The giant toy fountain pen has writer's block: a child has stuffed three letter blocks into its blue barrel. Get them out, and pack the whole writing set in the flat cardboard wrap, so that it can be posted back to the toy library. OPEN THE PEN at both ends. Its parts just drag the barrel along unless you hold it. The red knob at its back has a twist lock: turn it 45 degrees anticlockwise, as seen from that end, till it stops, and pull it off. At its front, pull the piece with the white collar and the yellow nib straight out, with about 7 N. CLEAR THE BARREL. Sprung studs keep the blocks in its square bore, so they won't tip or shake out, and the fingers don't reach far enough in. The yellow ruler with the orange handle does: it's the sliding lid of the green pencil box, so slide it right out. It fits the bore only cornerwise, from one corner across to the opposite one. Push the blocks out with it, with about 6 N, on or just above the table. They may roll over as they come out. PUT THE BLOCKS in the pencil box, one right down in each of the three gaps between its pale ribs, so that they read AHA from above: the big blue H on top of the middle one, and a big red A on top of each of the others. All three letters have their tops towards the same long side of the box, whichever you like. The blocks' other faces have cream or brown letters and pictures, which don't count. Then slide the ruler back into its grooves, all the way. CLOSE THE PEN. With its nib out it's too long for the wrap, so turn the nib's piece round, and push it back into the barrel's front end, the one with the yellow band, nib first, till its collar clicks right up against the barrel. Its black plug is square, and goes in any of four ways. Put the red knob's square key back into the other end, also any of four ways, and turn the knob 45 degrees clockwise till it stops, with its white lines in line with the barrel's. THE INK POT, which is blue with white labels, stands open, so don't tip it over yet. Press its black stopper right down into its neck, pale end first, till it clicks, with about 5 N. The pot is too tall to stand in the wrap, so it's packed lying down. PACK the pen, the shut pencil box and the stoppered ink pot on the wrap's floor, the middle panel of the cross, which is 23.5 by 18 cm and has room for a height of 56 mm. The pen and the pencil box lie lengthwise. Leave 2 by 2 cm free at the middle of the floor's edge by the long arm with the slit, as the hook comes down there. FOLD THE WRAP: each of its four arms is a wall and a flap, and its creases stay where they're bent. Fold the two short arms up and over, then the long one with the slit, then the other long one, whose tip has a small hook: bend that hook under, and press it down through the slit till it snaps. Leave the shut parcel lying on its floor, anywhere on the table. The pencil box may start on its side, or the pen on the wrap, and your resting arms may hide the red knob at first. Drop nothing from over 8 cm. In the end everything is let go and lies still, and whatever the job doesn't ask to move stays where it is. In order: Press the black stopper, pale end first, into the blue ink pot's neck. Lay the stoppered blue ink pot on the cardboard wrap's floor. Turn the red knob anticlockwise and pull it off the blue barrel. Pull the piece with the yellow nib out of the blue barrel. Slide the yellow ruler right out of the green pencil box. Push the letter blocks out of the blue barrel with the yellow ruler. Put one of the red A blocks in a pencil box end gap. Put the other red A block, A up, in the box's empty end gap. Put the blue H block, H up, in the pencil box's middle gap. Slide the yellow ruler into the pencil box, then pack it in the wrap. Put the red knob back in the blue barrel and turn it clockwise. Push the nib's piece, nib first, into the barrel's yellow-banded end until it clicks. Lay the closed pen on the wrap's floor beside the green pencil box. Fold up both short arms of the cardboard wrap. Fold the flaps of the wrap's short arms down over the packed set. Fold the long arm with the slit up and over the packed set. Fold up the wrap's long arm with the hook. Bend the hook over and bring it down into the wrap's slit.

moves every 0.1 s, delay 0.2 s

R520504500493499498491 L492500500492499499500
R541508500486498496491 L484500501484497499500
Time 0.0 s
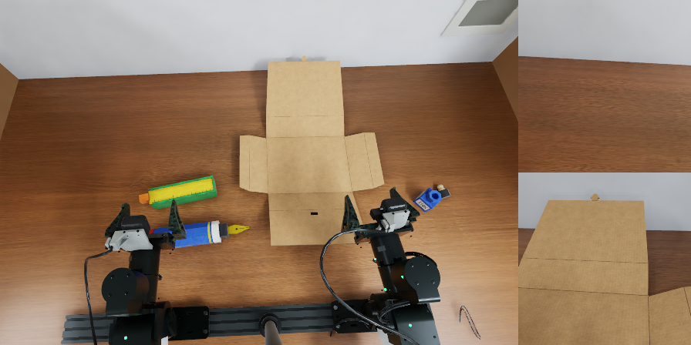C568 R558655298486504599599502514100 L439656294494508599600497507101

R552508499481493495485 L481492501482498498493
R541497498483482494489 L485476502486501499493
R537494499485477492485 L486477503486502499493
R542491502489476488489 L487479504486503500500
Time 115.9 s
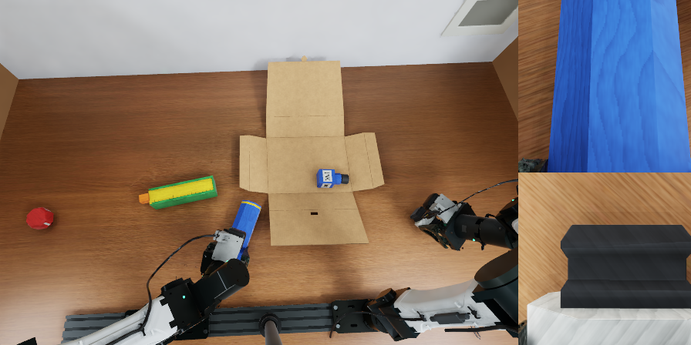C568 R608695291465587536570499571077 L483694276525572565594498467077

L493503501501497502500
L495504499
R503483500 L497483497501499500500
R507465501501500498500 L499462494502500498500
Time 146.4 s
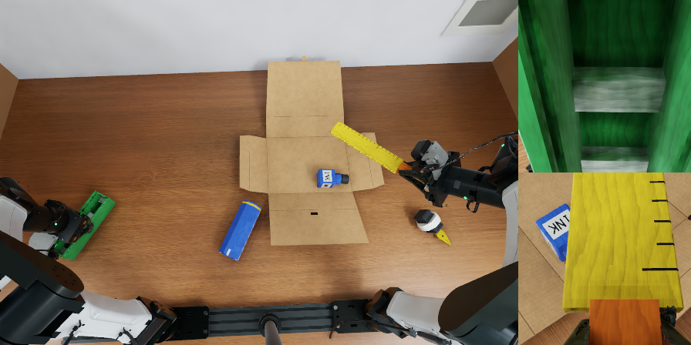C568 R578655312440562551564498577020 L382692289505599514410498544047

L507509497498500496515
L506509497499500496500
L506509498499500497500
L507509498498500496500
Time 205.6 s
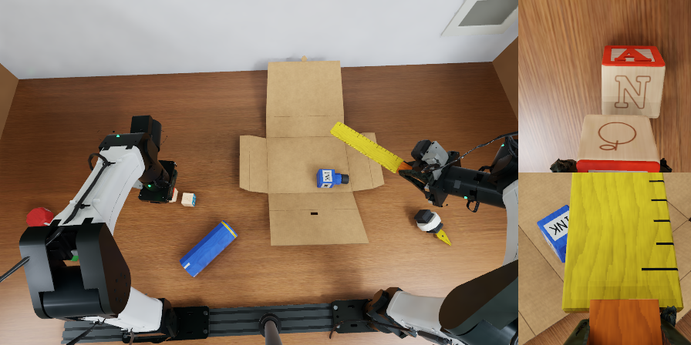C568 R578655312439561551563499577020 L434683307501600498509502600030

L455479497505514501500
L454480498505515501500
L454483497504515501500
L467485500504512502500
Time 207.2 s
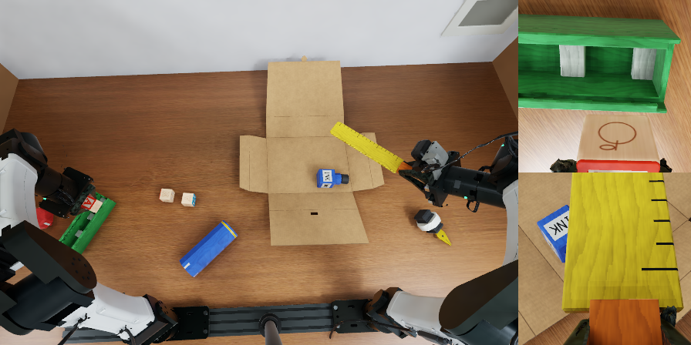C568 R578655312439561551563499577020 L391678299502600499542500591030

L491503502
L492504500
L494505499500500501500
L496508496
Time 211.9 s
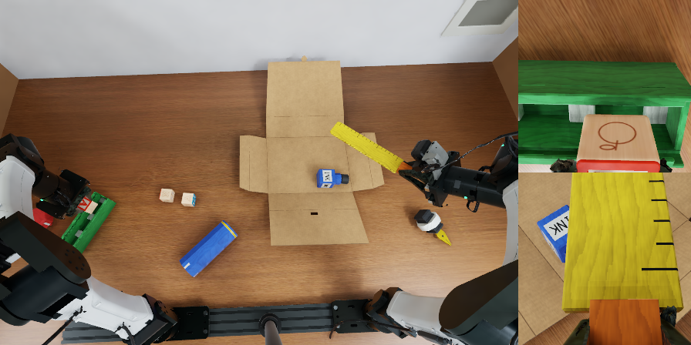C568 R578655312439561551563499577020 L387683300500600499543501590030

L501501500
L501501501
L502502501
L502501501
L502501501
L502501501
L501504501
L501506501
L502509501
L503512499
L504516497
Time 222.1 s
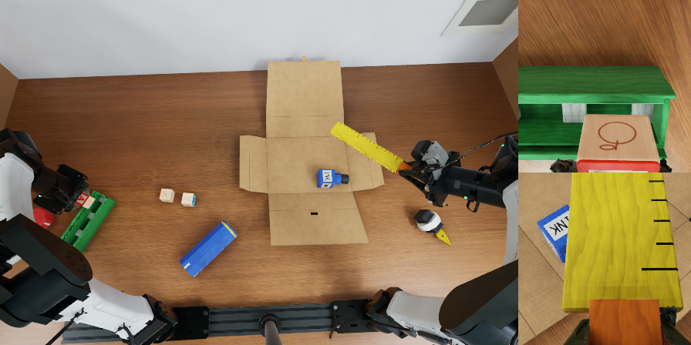C568 R578655312439561551563499577020 L386680302497600503543499590030

L505515494495500496500
L505515494495500496500
L505515494495500496500
L505515494495500496500
L504515494495500496500
L504514495496500497500
L503509496497500498500
L504507495497500498500
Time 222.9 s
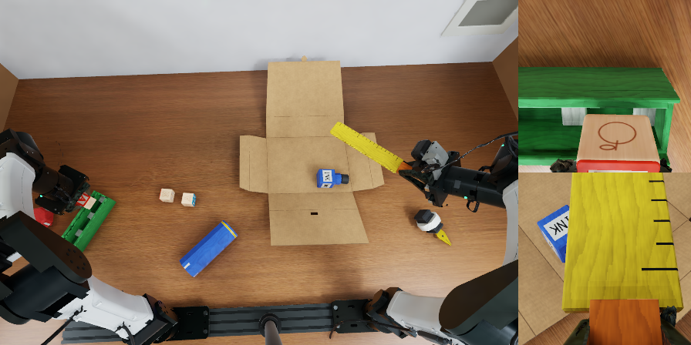C568 R578655312439561551563499577020 L386682302498600501543500590030

L504507495497500498500
L503507496
L503507496
L503507496
L503507496
L503507496
L503506496
L502504497
L502503497
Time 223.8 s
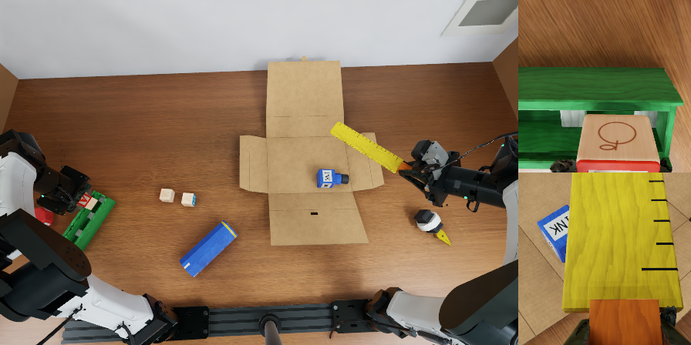C568 R578655312439561551563499577020 L386683302499600500543500590030

L502503497
L502503497
L502503497
L502503497
L502503497
L502503497
L501503497
L501502498
hold
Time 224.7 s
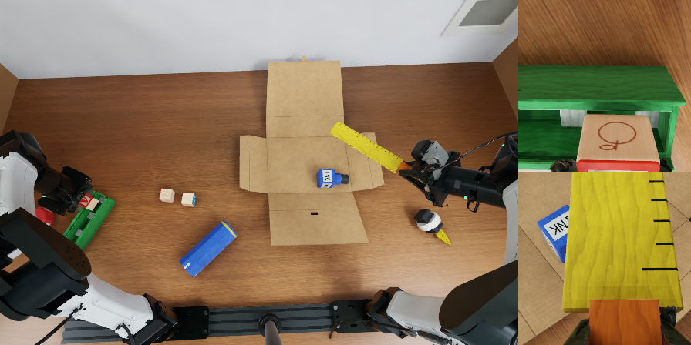C568 R578655312439561551563499577020 L387683302499600499543501590030

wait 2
L499500497
L498501495500499500500
L498502495
L498502496
L497502498
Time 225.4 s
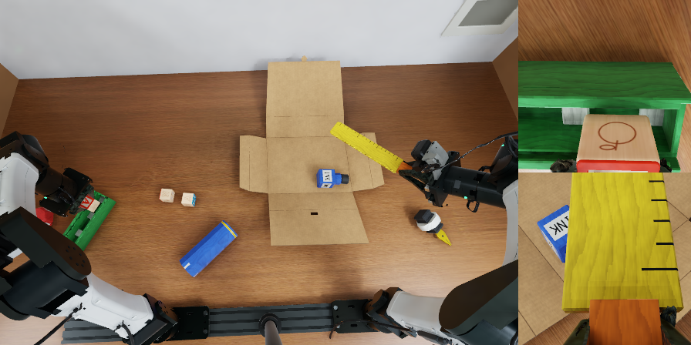C568 R578655312439561551563499577020 L388685300501600498543502590030

L496503500
L496507501
L496509501
L496509500
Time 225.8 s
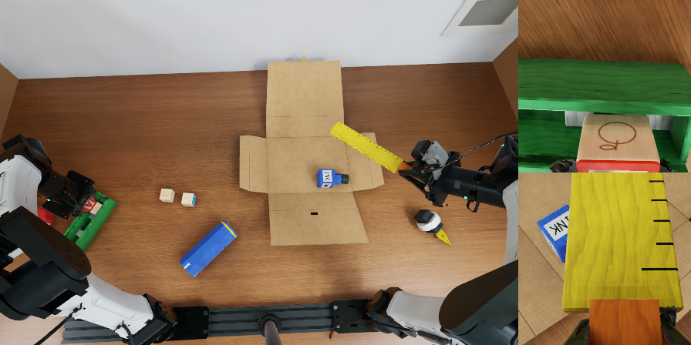C568 R578655312439561551563499577020 L388686300501600497543502590030

L496509500
L495509501
L495509501
L496507501
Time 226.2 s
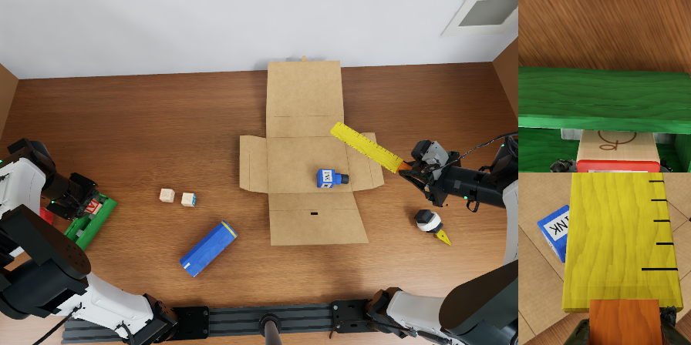C568 R578655312439561551563499577020 L388690300501600498543502590030

L497504501
L497501502
L497500502
L497500502
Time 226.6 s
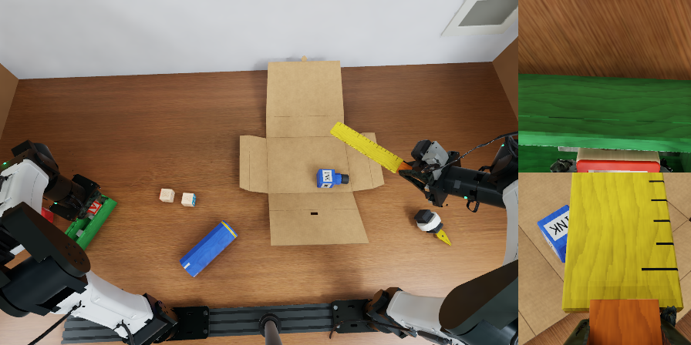C568 R578655312439561551563499577020 L388691300501600497543502590030

L497500502
L497500502
L497500502
L497500501
L498500500
hold
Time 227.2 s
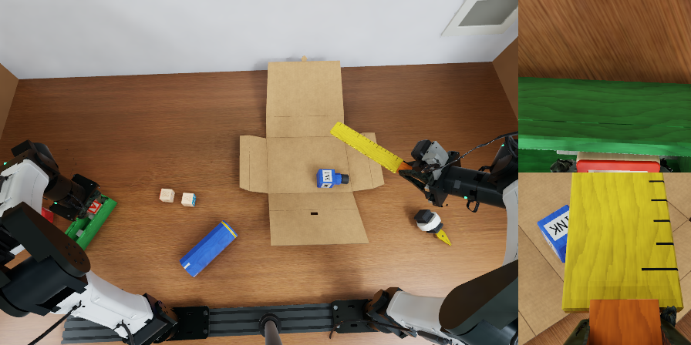C568 R578655312439561551563499577020 L388691300500600498542502591030

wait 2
L498499500
hold
L499503500501501500500
L499506501
L500505500
L500505499500503500500
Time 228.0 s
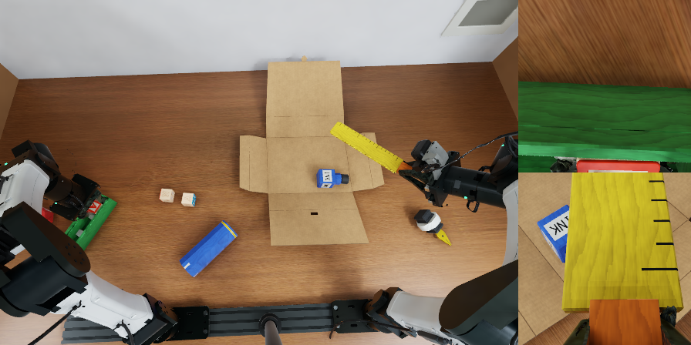C568 R578655312439561551563499577020 L388692300500600499542501591030

L500507500500503500500
L500505500499503500500
L500503499499503500500
hold
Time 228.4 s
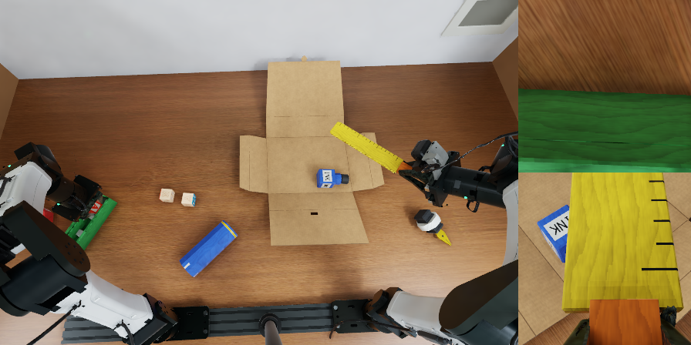C568 R578655312439561551563499577020 L388694300500600499543501590030

hold
hold
L500500500500502500514
L500500500500502500507
hold
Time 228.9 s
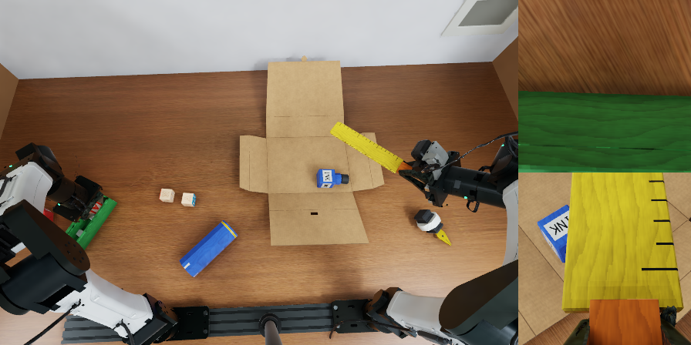C568 R578655312439561551563499577020 L388695300500600499544501590035

hold
hold
hold
hold
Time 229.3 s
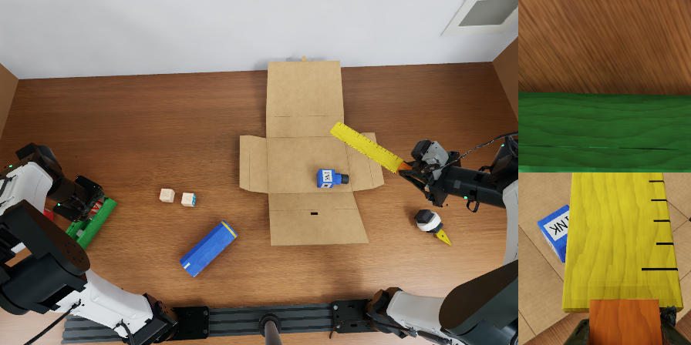C568 R578655312439561551563499577020 L388695300500600499544501590037

L497476503502500501500
L495453506505500503500
L501443513505499501500
L507439521507497501500
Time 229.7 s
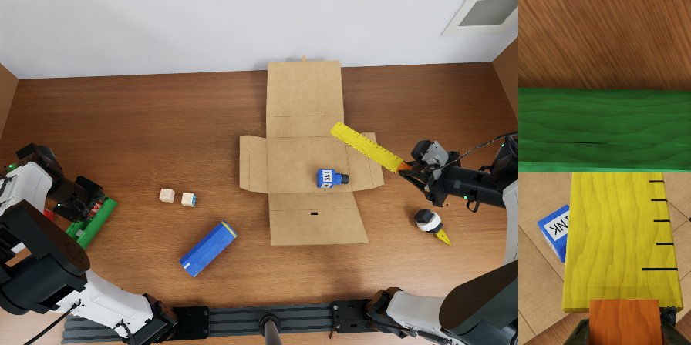C568 R578655312439561551563499577020 L389693299503600495545503589037

L521456523504492494506
L534474524501488487506
L541482525500484482508
L543488525498482480505
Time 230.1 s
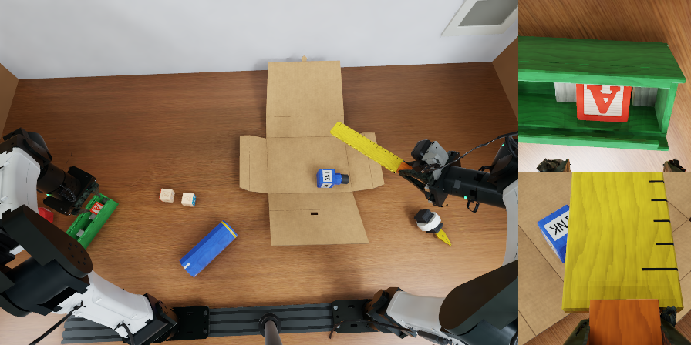C568 R578655312439561551563499577020 L395680302509599494542502591042

L544488525498481479507
L545486527498480479505
L542486525498480479507
L540488523498480479505
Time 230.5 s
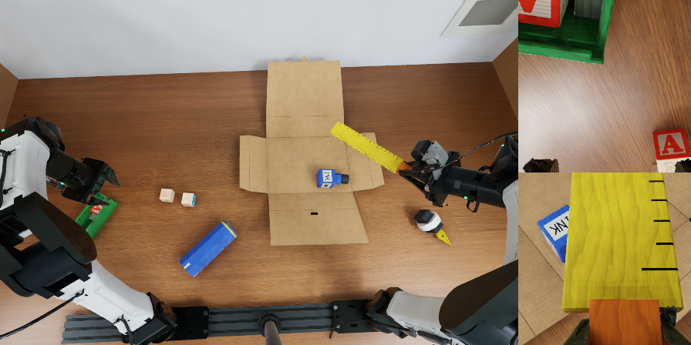C568 R578655312439561551563499577020 L408679306531595490528501596051

L538492519499484484500
L538494515501488488500
L532500510501492492500
L524504505500494495500
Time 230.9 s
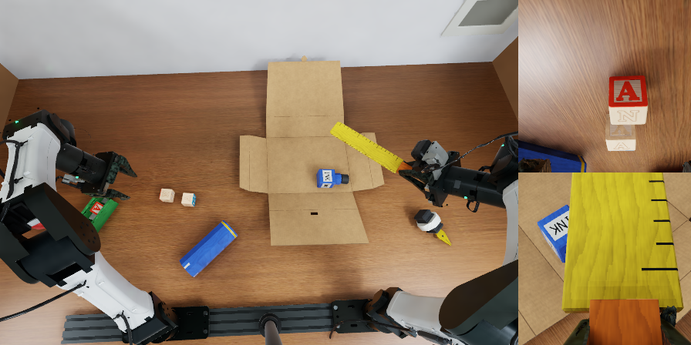C568 R578655312439561551563499577020 L419678311547588493515500599056

L512502502499495497500
L504501500499495498500
L502498501499496499500
L502497501500497499500
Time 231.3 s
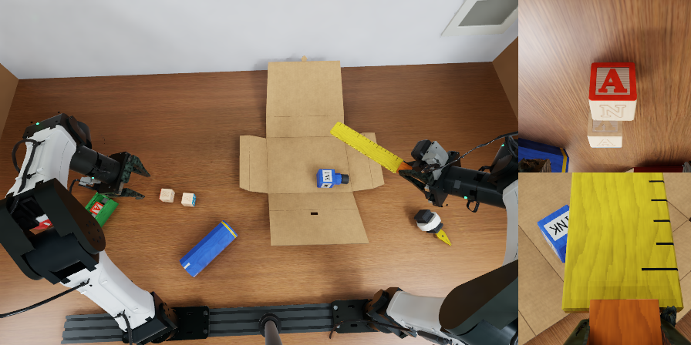C568 R578655312439561551563499577020 L424682311551586493512501599056

L502496501
L502496501
L502496501
L502496502
L502496502
L501496502
L501496502
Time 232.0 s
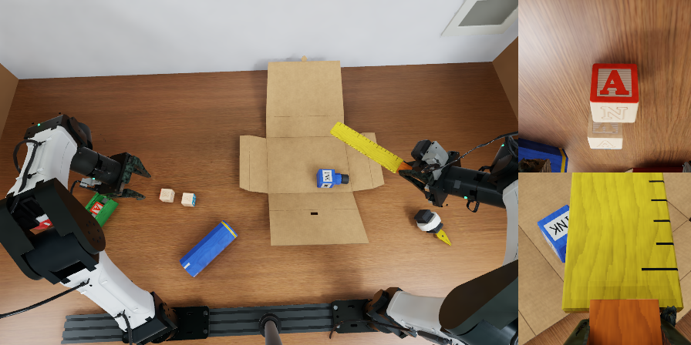C568 R578655312439561551563499577020 L424683311551586493511501599056

L501496502
L501496501
L501496501
L501496501
L508507501
L515518501500500499500
L519524498
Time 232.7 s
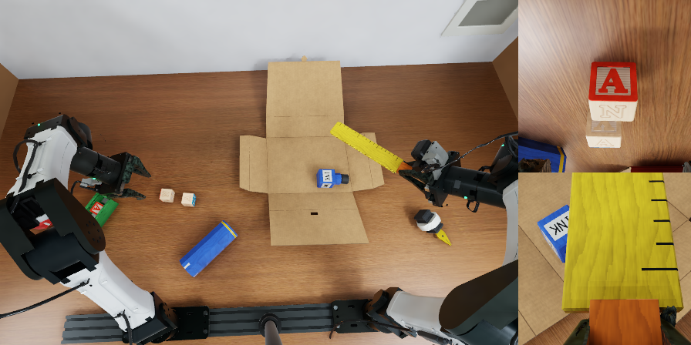C568 R578655312439561551563499577020 L424683311551586494510501600056

L520522498
L515516498
L513513498
L511513499
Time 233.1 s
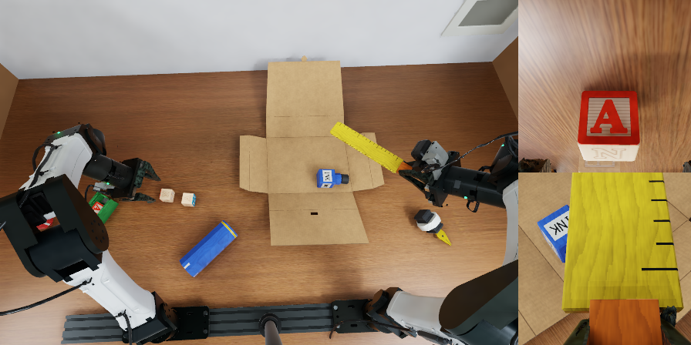C568 R578655312439561551563499577020 L429692311551586494511500599056

L510509499
L509508499
L509508500
L508508499
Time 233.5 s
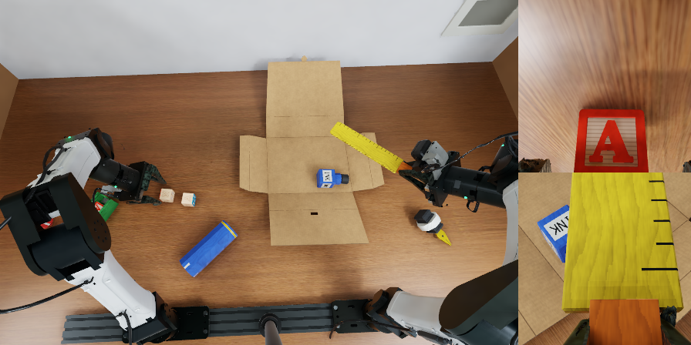C568 R578655312439561551563499577020 L431695311551586494510501599056

L508508499
L508509499
L509509499
L506507498
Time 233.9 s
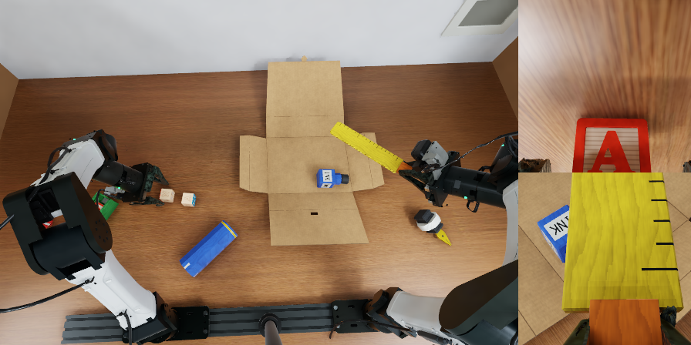C568 R578655312439561551563499577020 L432697311551586495510500599056

L503505497
L501504498
L501503499
L501503499
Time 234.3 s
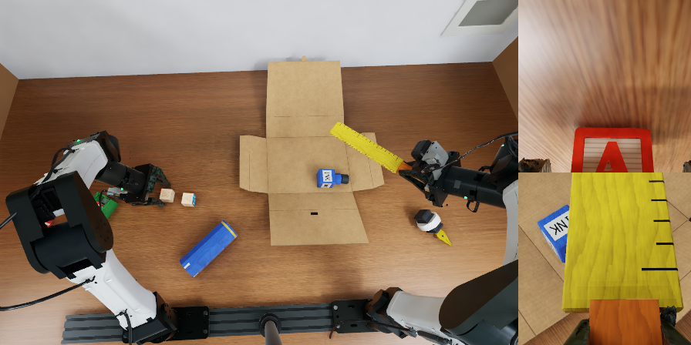C568 R578655312439561551563499577020 L433698310552585494510501599056

L501503500
L501503500
L501503500
L501503500
L501503500
L501502500
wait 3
L500500500500501500495
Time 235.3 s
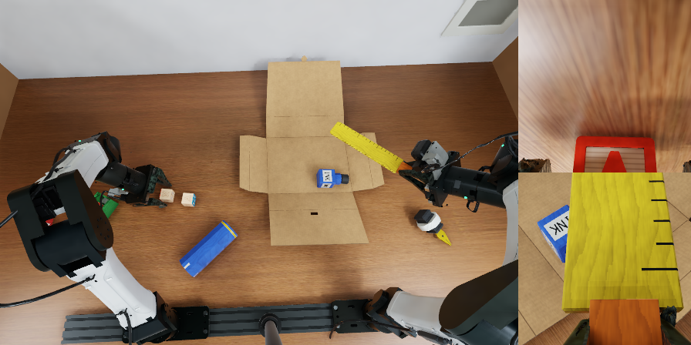C568 R578655312439561551563499577020 L433699310552585494510501599056

L500500500500500500495
L500500501501500500490
L500500501501501500490
L500499500500500500490
L500499499500500500490
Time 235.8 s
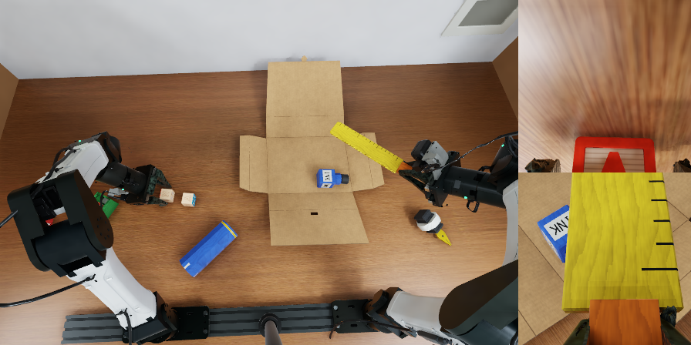C568 R578655312439561551563499577020 L433699310552585494510501599043

L500500499500501500490
L500499500500501500490
L500499499500500500490
L500499500500500500490
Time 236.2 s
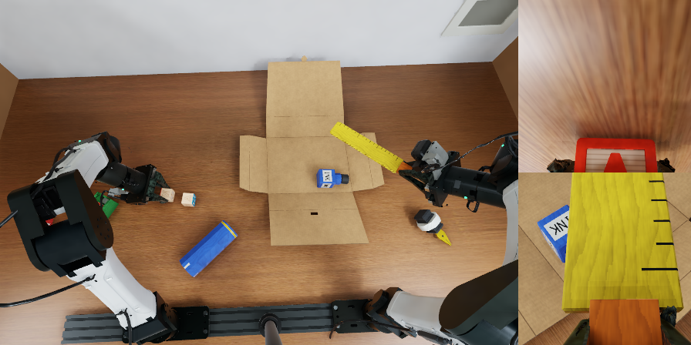C568 R578655312439561551563499577020 L433699310552585494510501599030

L500500500500501500495
L500500499500501500495
L498477504503501502495
L495455509505501503505
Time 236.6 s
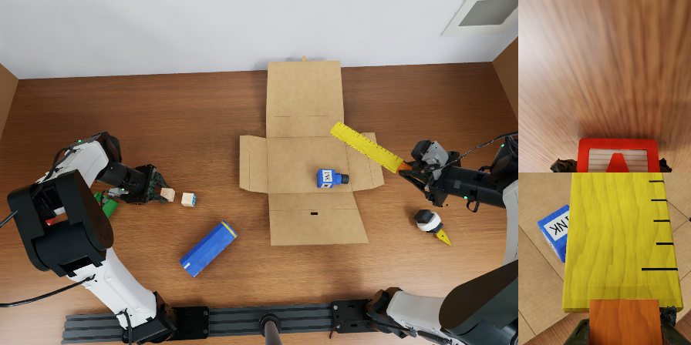C568 R578655312439561551563499577020 L433699310552585494510501599030

L494453517507500510500
L491458527513500518500
L493473517509500524500
L494485507504499527500
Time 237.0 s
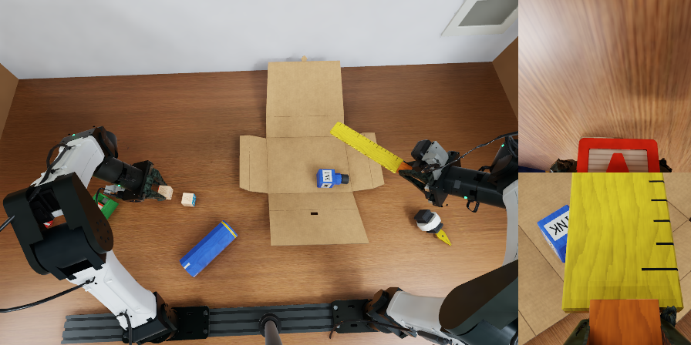C568 R578655312439561551563499577020 L433691312549587495510500599030

L491490505502498529500
L488491503502497530500
L485491507503497531500
L483489507504496532500
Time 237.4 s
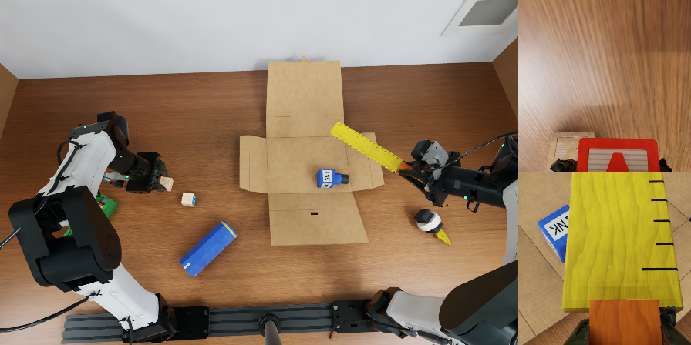C568 R578655312439561551563499577020 L434689316527596498512499599030

L483488508504496533500
L483487508505496533500
L482490508504496533500
L481494507503496533500
